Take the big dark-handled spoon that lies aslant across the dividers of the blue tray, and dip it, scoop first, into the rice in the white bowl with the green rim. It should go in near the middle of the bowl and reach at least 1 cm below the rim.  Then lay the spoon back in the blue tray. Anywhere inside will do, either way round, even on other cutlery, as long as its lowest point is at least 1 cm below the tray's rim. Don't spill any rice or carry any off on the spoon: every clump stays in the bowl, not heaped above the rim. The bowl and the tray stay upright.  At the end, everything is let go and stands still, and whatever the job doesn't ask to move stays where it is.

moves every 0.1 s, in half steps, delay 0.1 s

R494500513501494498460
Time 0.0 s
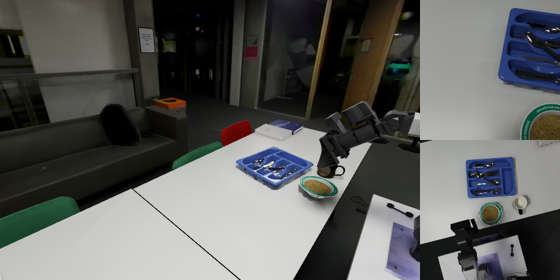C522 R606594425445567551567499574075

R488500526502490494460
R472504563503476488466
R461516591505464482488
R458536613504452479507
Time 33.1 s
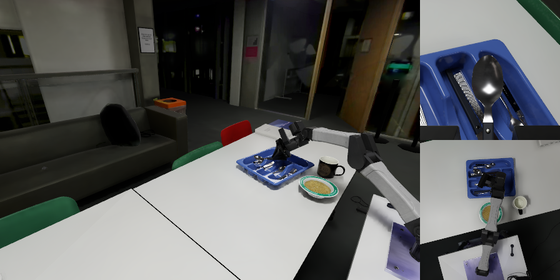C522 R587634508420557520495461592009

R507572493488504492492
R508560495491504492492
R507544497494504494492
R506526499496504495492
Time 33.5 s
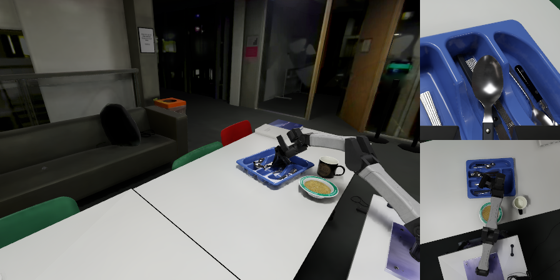C522 R588644507422560516494467594009

R504516500
R504516500
R504514500
R504510500
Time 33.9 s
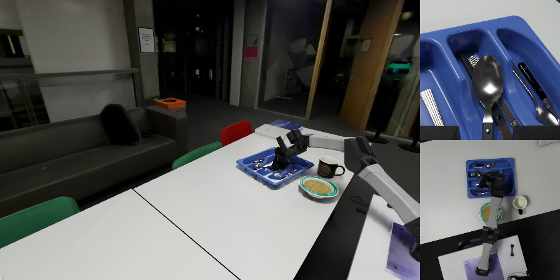C522 R588646506422561516494468595009

R504510500
R504508500
R504508500
R503508499
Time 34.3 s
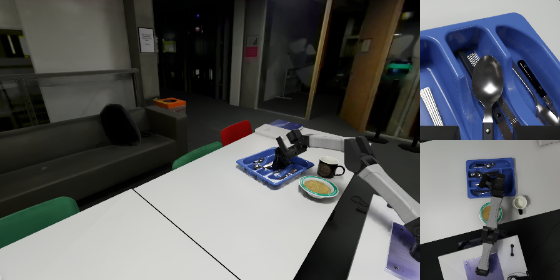C522 R588646507423561516495468595009

R503506499
hold
hold
R499496502
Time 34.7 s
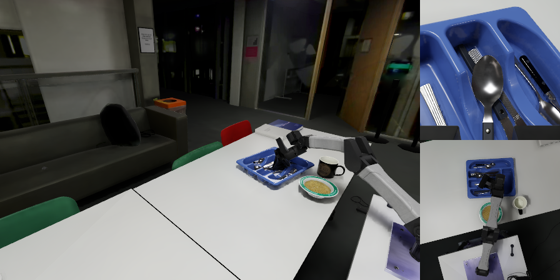C522 R589647506424562517495469595009

R499496502
R499496502
R500496500
R497496501
R497496501
R497496501
R499496502
R500496500502498501518
R500496500502498501517
R499494502502498501516
R499496502
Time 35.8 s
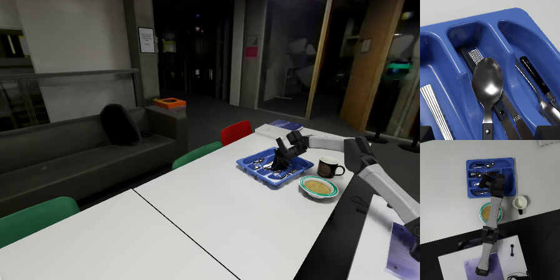C522 R589647506423562516495469595027

R499486502
R499480502504500500500
R498456503508500503500
R498434506511500505500
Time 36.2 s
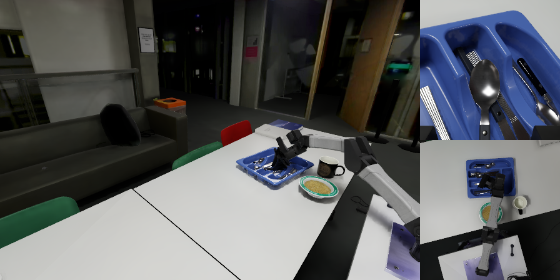C522 R588646507423562517495468595026

R519404503514500504500
R539372502517500504500
R571370489511498502500
R604386479504498500500
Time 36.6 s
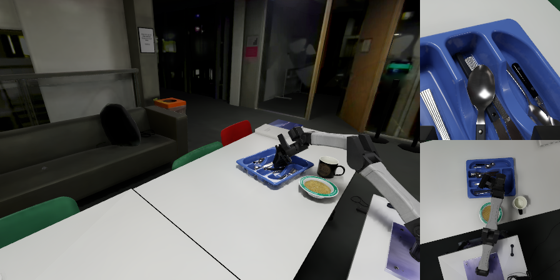C522 R590639507423560519496465593026

R612426463494498498500
R606464449486498496500
R572486447483494496500
R546490446485492497500
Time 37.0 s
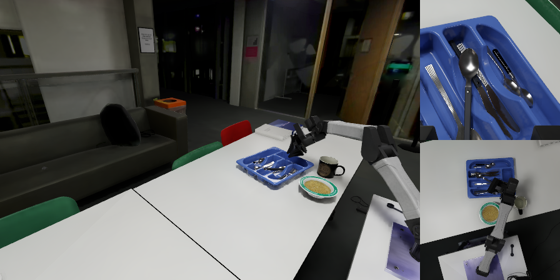C522 R609627507424561523499464593026

R513484454491490499500
R499478461494492501500
R497472472499494502500
R495468478501494503500
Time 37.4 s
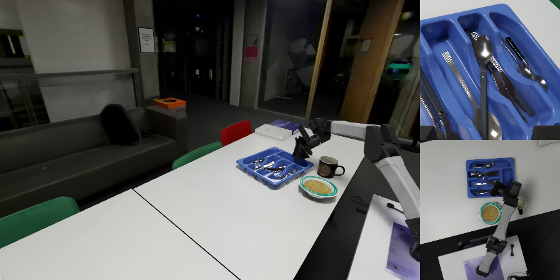C522 R613629503425563518497469595026

R496468481502496504500
R496468481
R495470485
R494478494
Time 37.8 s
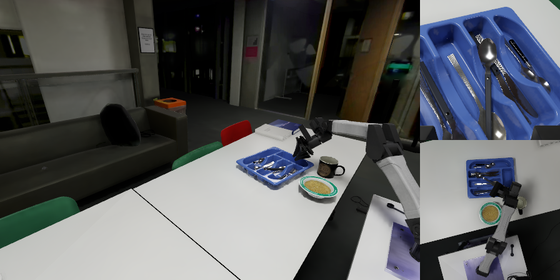C522 R613627501424563517496469595026

R497494498
R497508498
R498512499
R498512499
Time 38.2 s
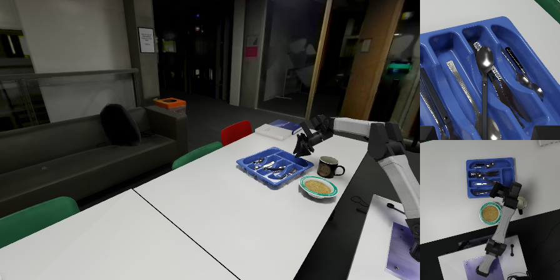C522 R613624501423561518496467594026

R498512499
R501512498
R501512498
R502508501
R501504503
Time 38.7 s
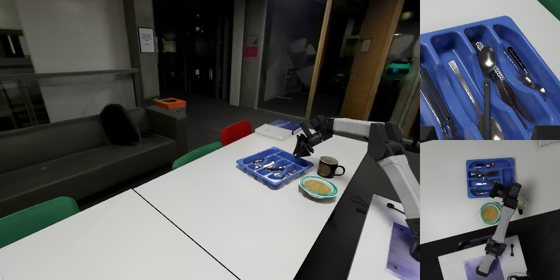C522 R613624501423562517496468595026

R501504503
R501504503
R501504503
R501504503
R501502503
R501504503
R501504503
R501502503
R501502503
R501502503
R501502503
hold
R501502503
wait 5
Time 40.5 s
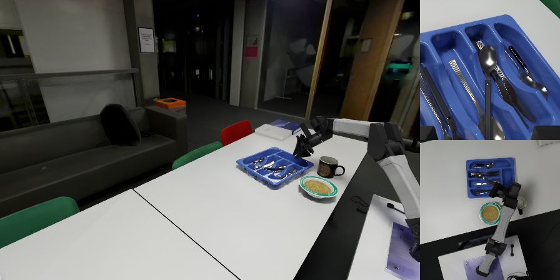C522 R613625501423562517496469595026

R501496503
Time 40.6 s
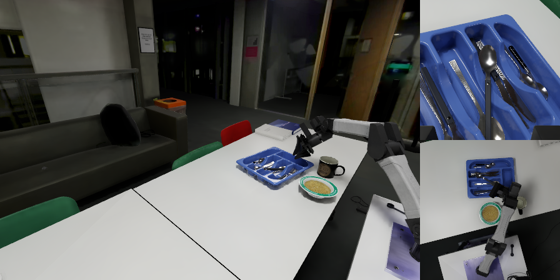C522 R613625501423562517496469595026

done
